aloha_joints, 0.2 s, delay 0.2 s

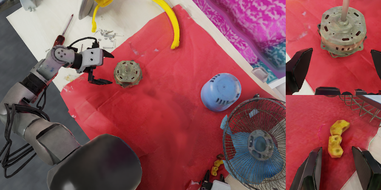R joints 2 -52 13 -6 38 6 18, 258 -206 11, 73 41 -55, 48 -87 0, 37. L joints 13 62 24 -4 -35 15 -59, 231 265 76, 57 -58 -59, -71 -71 1, 81. Camera 123 -13 949, 15 16 -98, 74 -67 0
[0.227, 1.083, 0.414, -0.062, -0.607, 0.263, -1.031, 0.99, 0.038, -0.910, 0.230, -0.104, 0.669, 0.107, 0.312, 0.45]

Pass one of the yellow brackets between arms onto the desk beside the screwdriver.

[0.227, 1.083, 0.414, -0.062, -0.607, 0.263, -1.031, 0.62, 0.038, -0.910, 0.230, -0.104, 0.669, 0.107, 0.315, 0.00]
